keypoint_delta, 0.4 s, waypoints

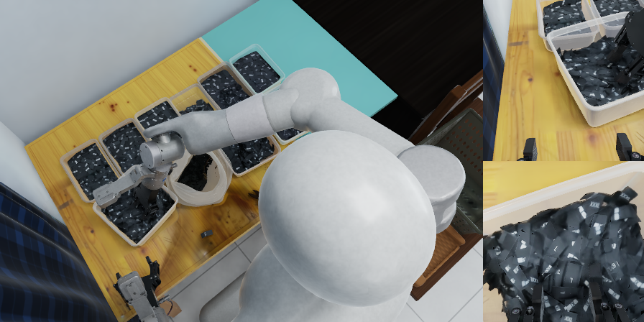R -265 1079 329, -36 90 -24, -56 0 83, 40. L -256 1031 157, -46 44 77, 86 0 51, 71. Camera 1137, 0 92 40, 100 0 0

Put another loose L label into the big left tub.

R530442524510504500501503505 L500500500500500500500500500
